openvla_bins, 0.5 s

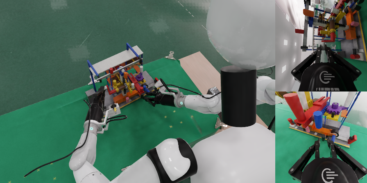R 47 25 1357, -67 -8 74, 59 -67 46, 31. L -174 -10 1195, 8 -67 74, 15 74 65, 16. Camera 1196, 0 -57 -82

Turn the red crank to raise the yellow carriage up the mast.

128 128 128 128 128 128 80 123 131 144 123 130 127 0
